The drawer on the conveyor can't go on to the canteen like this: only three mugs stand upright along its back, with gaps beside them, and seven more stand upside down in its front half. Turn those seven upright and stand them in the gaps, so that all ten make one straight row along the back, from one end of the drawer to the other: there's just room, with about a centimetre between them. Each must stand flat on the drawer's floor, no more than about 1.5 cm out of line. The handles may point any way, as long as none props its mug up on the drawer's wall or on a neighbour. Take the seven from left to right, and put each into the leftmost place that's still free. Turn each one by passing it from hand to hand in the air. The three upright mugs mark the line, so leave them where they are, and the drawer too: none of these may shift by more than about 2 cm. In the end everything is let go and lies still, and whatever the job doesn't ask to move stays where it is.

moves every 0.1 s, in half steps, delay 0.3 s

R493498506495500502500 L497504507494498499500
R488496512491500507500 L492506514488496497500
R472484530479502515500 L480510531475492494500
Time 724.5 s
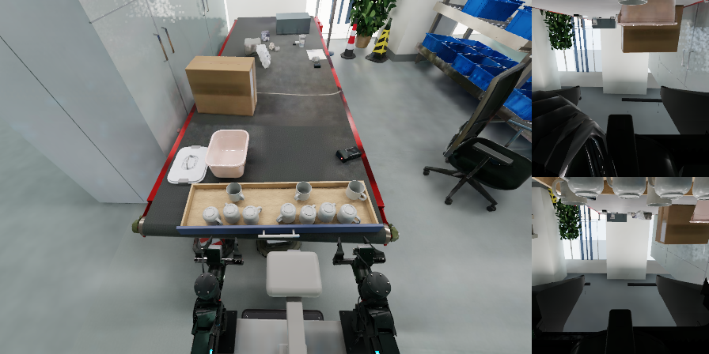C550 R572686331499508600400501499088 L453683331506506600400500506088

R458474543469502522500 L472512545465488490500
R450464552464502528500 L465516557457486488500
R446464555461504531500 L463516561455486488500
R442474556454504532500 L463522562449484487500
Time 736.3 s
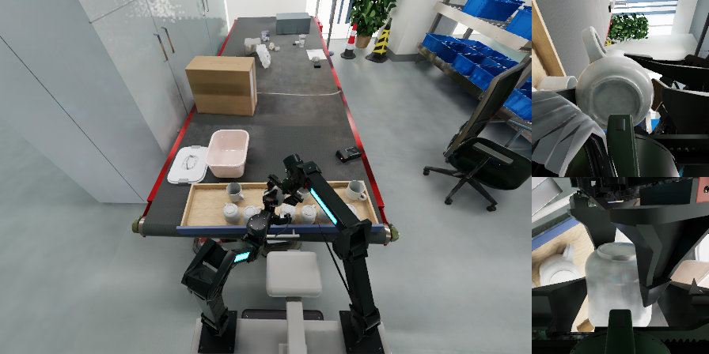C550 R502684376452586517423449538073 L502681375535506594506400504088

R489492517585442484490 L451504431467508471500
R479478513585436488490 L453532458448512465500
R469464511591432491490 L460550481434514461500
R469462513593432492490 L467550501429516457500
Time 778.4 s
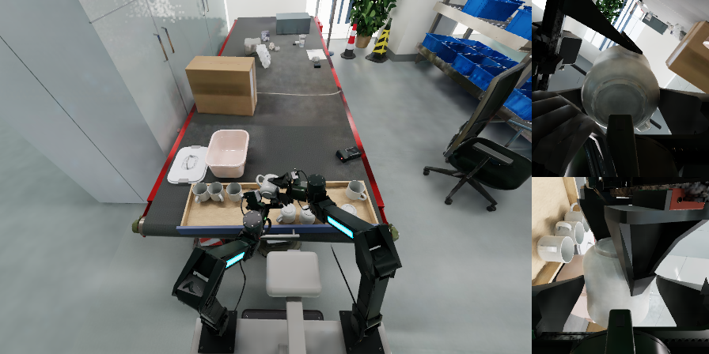C550 R496668379409513539486401500088 L497669377530497595418551528074

R497506501497500501460
R500506500497500501460
R500504500498500499460
R500504500498500499460
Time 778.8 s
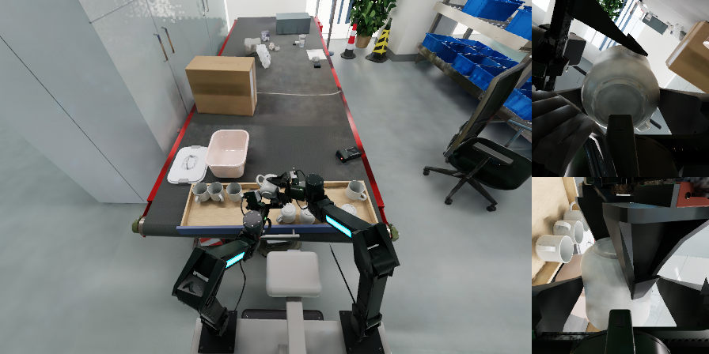C550 R496669380409513539486401500081 L497669377530496595419551528074

R500504500498500499460
R500504500498500499460
hold
hold
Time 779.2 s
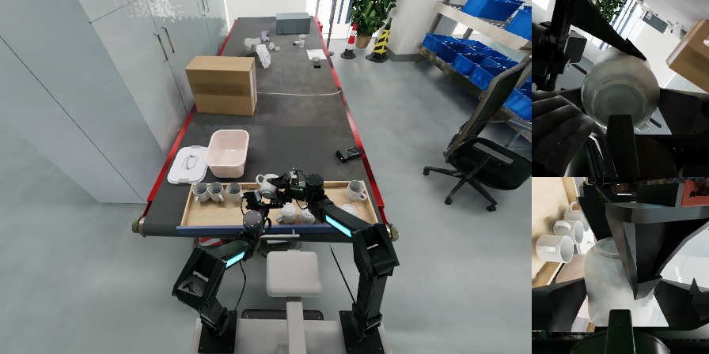C550 R495669380409513539486401500073 L497668377530496595418551528074

hold
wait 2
L500500500499500502514
L501500498499500502514
R498498499510496498490 L497502488499500502512
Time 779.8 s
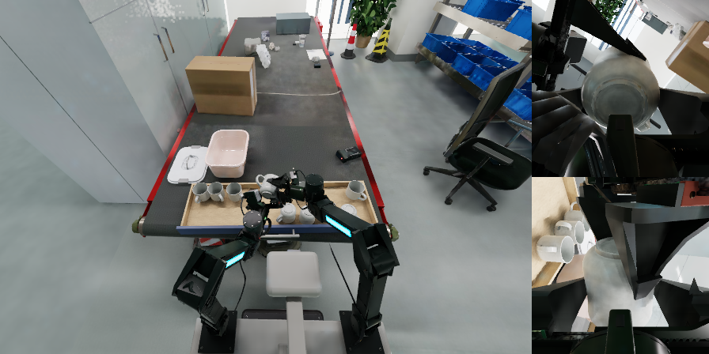C550 R496669380409513539486401501073 L497669377530496595419551528074

R496484498526494496490 L492512477
R493474495555484489490 L483518454494506508500
R489464495580476482490 L473522436494510515500
R488464493600470475490 L464530441490520533500
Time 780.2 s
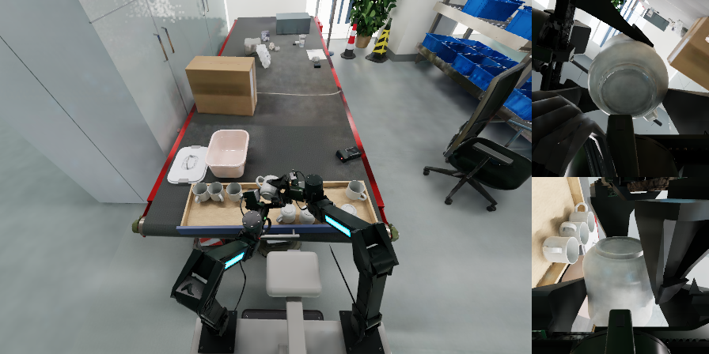C550 R495671380409515539484401501073 L497667376530495595419551528086

R488468493611468473490 L460542457486528548500
R487486490614466472490 L462552477481536561500
R487500490615464470490 L468560489477542569500
R487516490613466470490 L472556495479540565500
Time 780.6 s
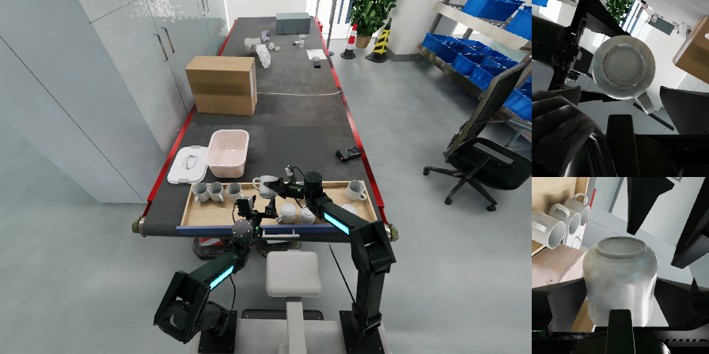C550 R493668379405511529475419447073 L489667366539501592414538536086

R489526491613466470490 L475550492481538559500
R489540491613466470490 L484540491485528541500
R485550489610464471490 L491532490488520528500
R487548490595466475490 L498522490491510511500
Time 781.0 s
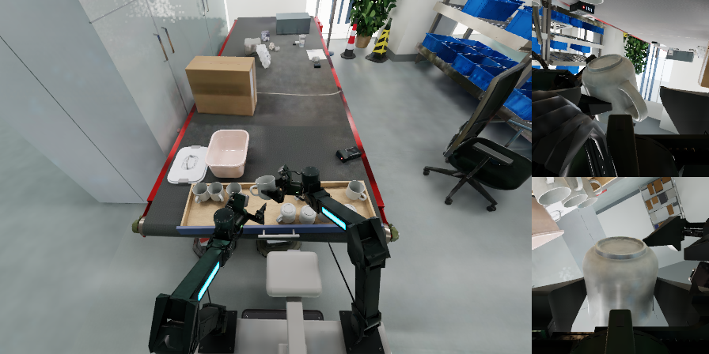C550 R491670379403514518479467408073 L483673366552525582415511551086

R489542489582470481490 L501514494494504504500
R495522491554480490490 L502510494
R496506494530488495490 L502510496
R497494497513494499490 L502510496
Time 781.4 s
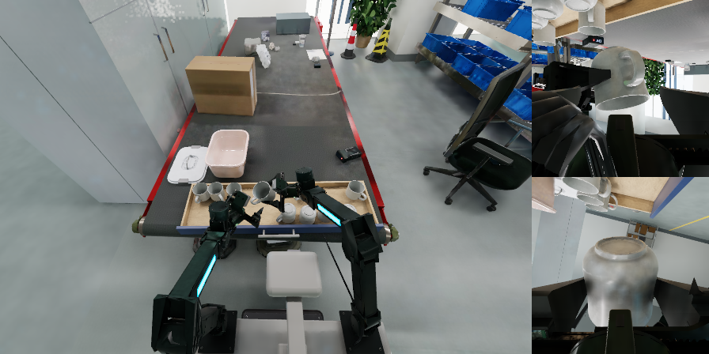C550 R489681378403524510498530405073 L481676365555537575419500559086

R499492497506496501490 L502508496
R499492497 L502506496
R497490497 L502504496
R497490497
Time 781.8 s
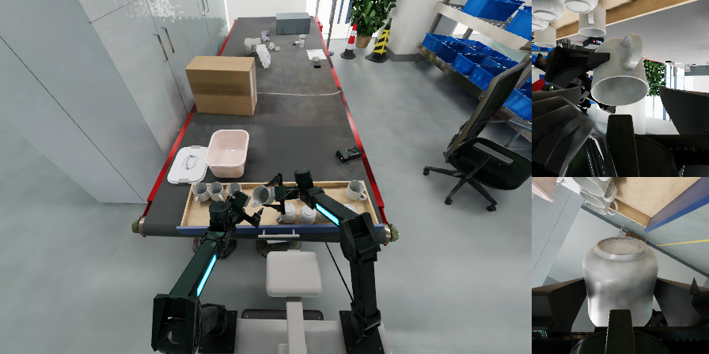C550 R489683378404527508505546412073 L481677365555537575420500559086

R499492497
R499494497
R499494497
R499496497
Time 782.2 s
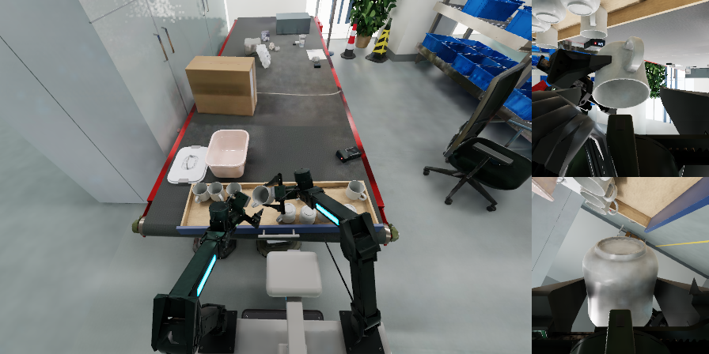C550 R489683378404527508506547412073 L481677365555538574420500560086

hold
hold
L504502506
L509502515
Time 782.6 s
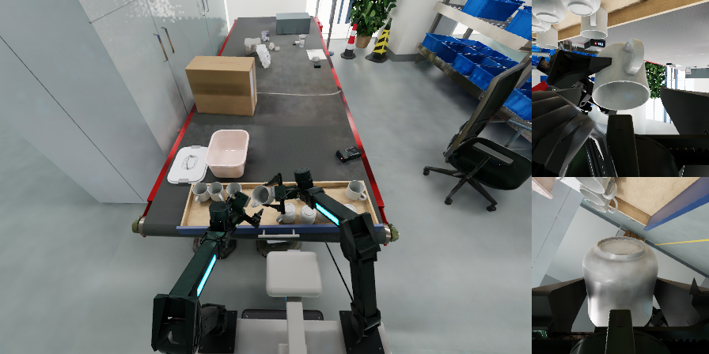C550 R488682378404526507506547412073 L481678365555538574420500560086

L518502529
L523498542
L524496545
L523494542
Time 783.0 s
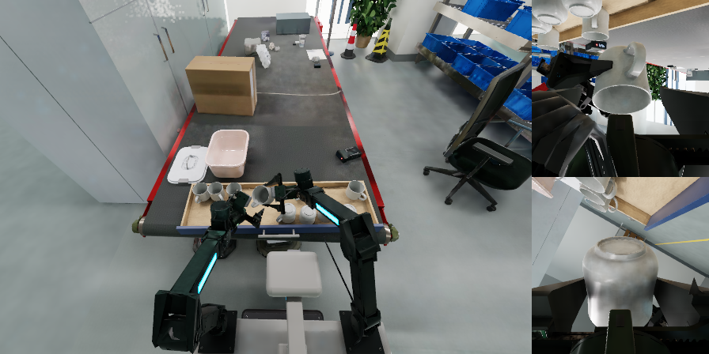C550 R488682378404526507506547412073 L482679366556539573420501560086

L519494536
L515496530
L508498523
L502496516
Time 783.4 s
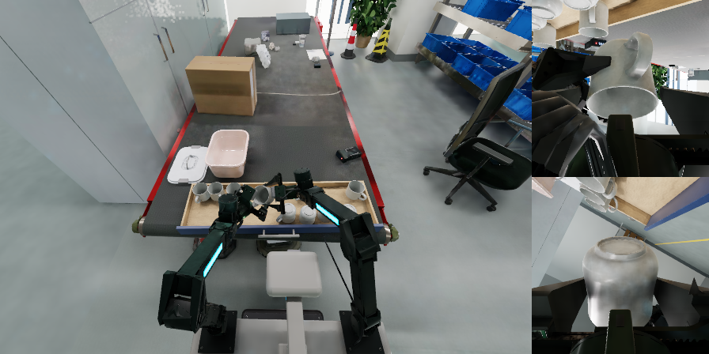C550 R488682378404526507506547412073 L488678374556539573420501561086

L500496511
L499498508
L498500506501498498460
L498498506503498499460
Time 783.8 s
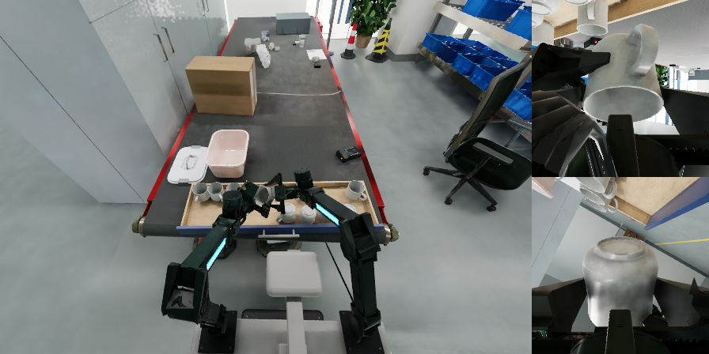C550 R488682378404526507506547412073 L490678376556539573420501560086

L500498504503498499460
L500498504503498499460
L498498504503498499460
L498498504
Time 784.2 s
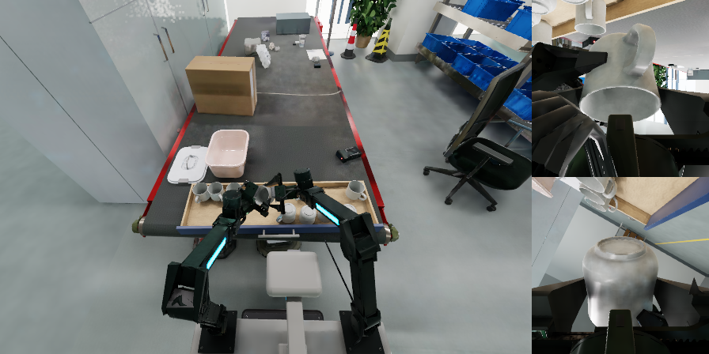C550 R488682378404526507506547412073 L490678377556539574420501560077

L498498504
hold
R500502500498500499516
R501502498498500499516
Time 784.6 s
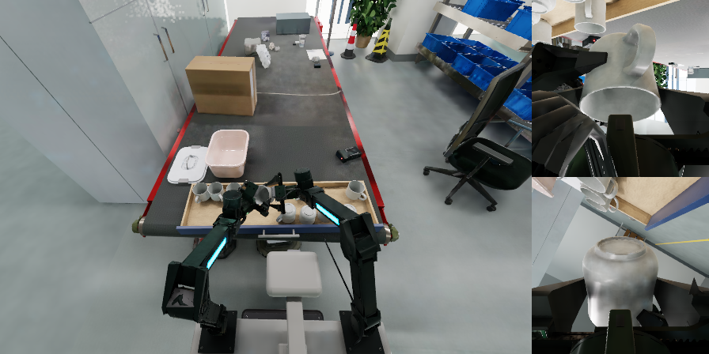C550 R489682378404526507506548412073 L490678377556538574420501560077

R512498498498500499514
R528502501 L503494499
R555500499 L502494501502502501490
R574496499 L501494503
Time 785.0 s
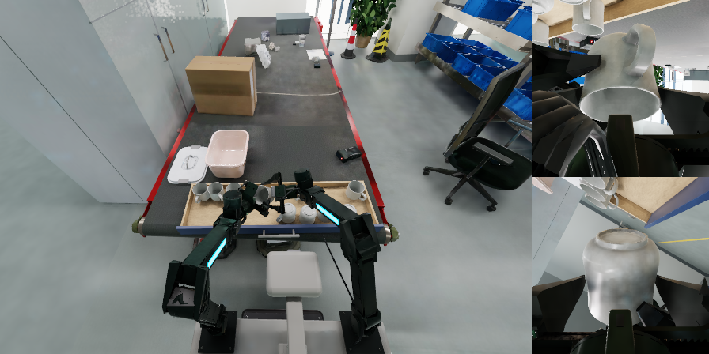C550 R488680377403525506507548413088 L489679377554539574419502558077

R579504499501500483500 L492504523490488502490
R576514500504498471500 L484514543481476505490
R567532500505496452500 L467530568466456507490
R564550503509494439500 L457542580457444510490
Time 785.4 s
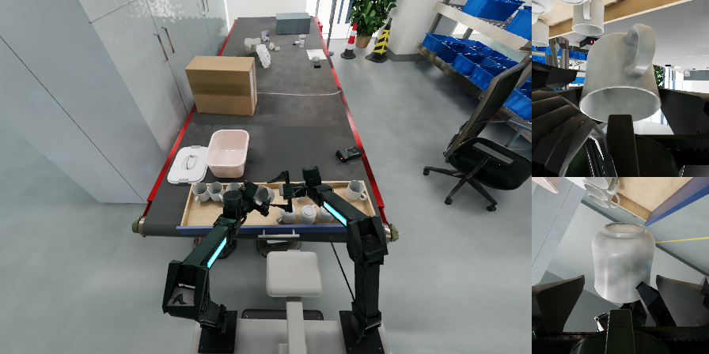C550 R497678377404526507507548413088 L489679378554539574419502558077

R565564501507492427500 L450562587450436509490
R570566499507490423500 L446578586448434510490
R572562498509490421500 L447598580448434510490
R571560497509490421500 L446608575450436511490
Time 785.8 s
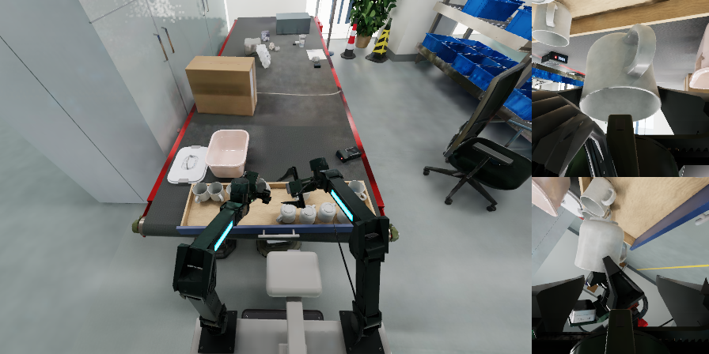C550 R510680379417555507526550417088 L483685394527559576405507529077

R572556498508490421500 L453606558457446510490
R575554502507490423500 L461600542463454510490
R578554500507490423500 L473580517476472510490
R578552500507490423500 L478566501486484507490
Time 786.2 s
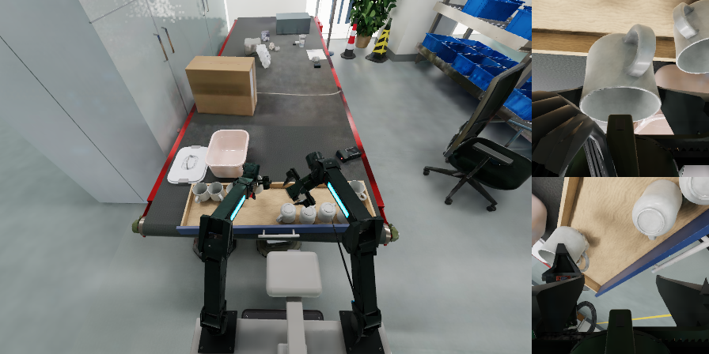C550 R520686381445583510549542423088 L477701409501578563400506494077

R573544503507490427500 L484548496493492506490
R570538504507492431500 L487536501498494506490
R556530502505494448500 L487526499499496506490
R542524498500496463500 L486522496498496506490
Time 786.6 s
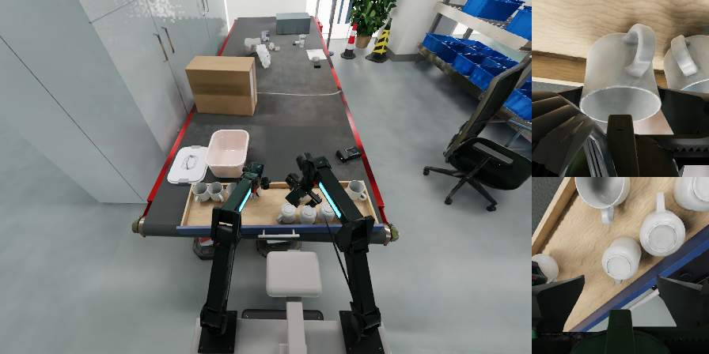C550 R532694383491598516569518430088 L475716413491586551402502479077

R527516498498498480500 L487516495498498506490
R519514497497498488500 L489510495498498506490
R515514495494498493500 L487510495496496505490
R513512495494498493500 L487506495496496505490
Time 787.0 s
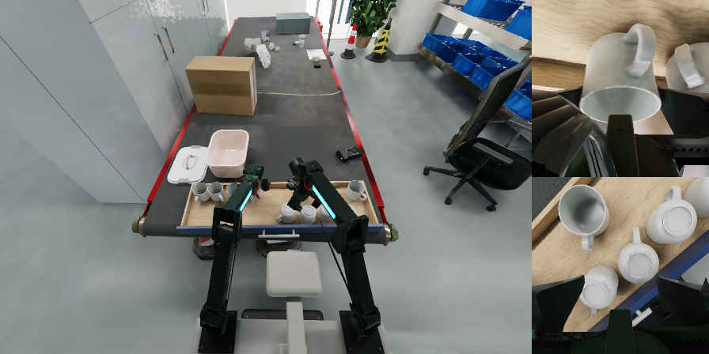C550 R538696383512597520573505432088 L475719414491585552402502479077

R512512492494498493500 L487506495496498505490
R513512495494498493500 L489506495498498506490
R510508496495500496500 L491506496
R509506495 L493504497
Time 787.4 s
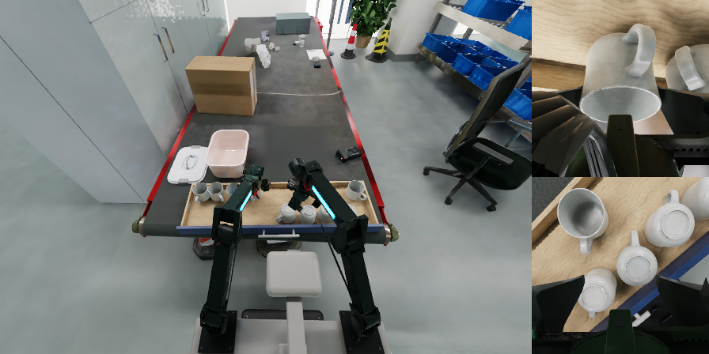C550 R539696383514597521574504432088 L474719414490585551402502478077

R503500497 L497504497
L499504497
L499504497
hold
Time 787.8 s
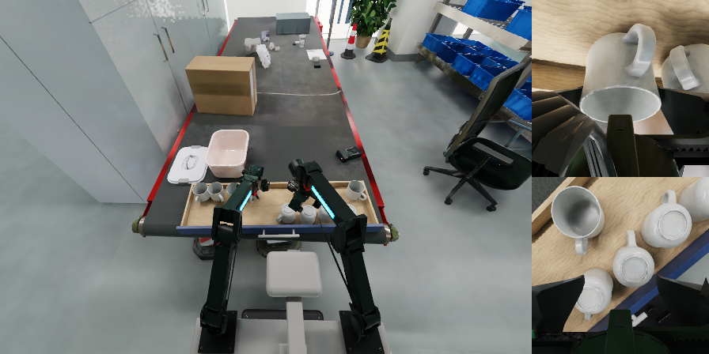C550 R539698383515597519574501433088 L473719414488585551403500477077

hold
hold
hold
L500502500
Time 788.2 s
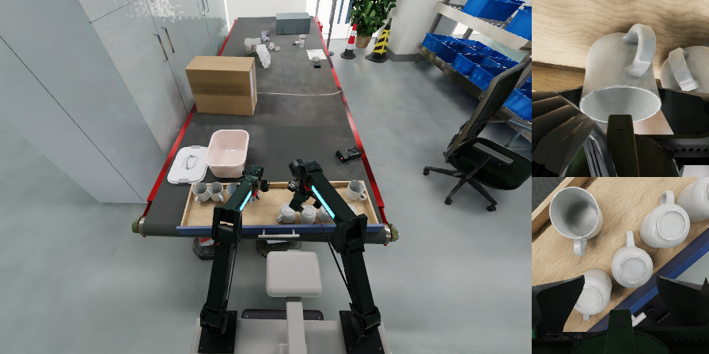C550 R540698383516597518574501433088 L473720413488585551403500477077

L500504500
L499504502
L500504500
L500504500500500500514
L500504500498500499509
R497502501 L500488500498500499507
R494504499 L502474496
R485510500 L501448487493498491500
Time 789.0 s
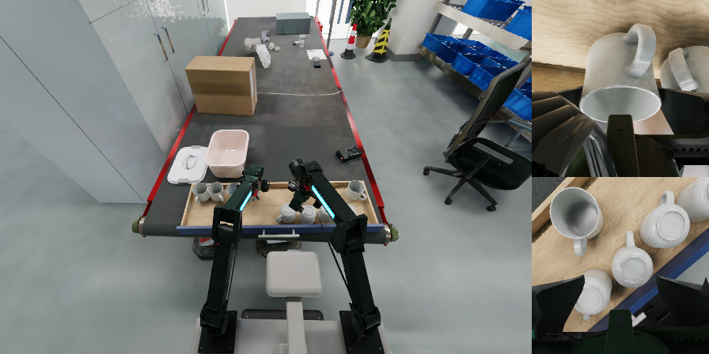C550 R540698383516597519574501433088 L473720414488585551403500477085

R478514500 L500424480490494483500
R471516501 L499412461484488461500
R469516502 L500416444476482444500
R469516502 L501436431467478429500
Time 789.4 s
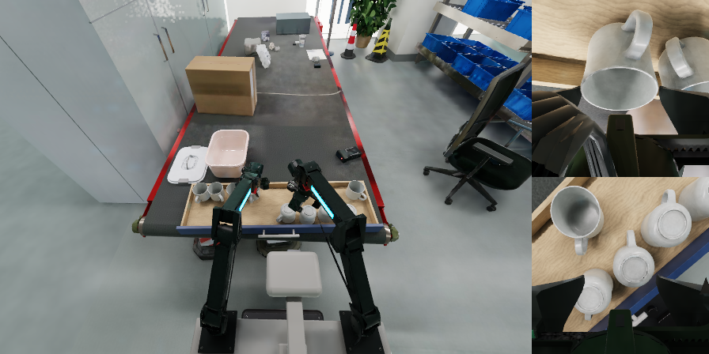C550 R538699383516597518574500432088 L473711413490586549403502476085

R469516502 L503448425464476422500
R469516502 L507450423461474418500
R469516502 L509444423463474417500
R469518502 L510444424463474417500
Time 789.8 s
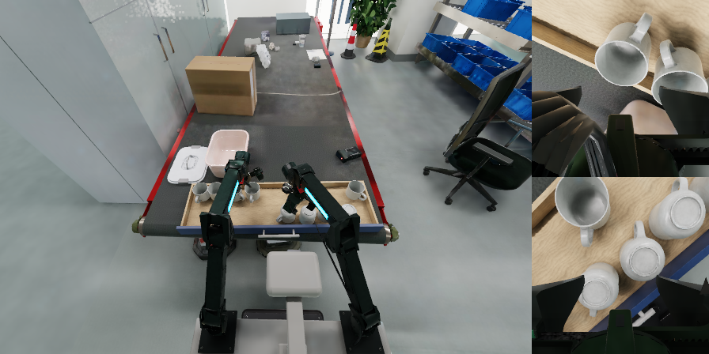C550 R533702383516597518574500433088 L471697404518591537415533460085

R470518500 L510440426463476417500
R470518500 L511440429463476417500
R468518499 L509436428463474417500
R472516499 L509436437467476423500
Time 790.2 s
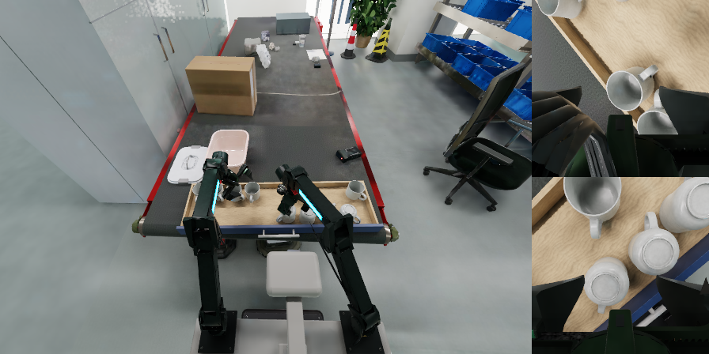C550 R527705383516597519574501433088 L470687392556579526447558438085

R475516498 L506438444472478427500
R484510497 L508452460480486446500
R488508497 L506464475485490463500
R494504499 L506478485493496480500
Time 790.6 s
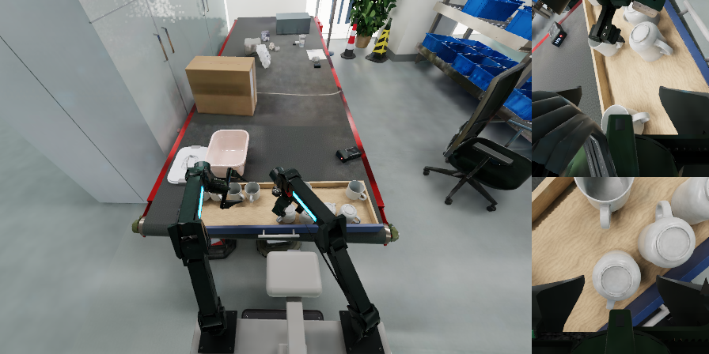C550 R522708383516597519574501433088 L470678381580555524483559421085

R496502500 L507484490497500488500
L507488494497500492500
L505490493497500492500
L505490493498500495500
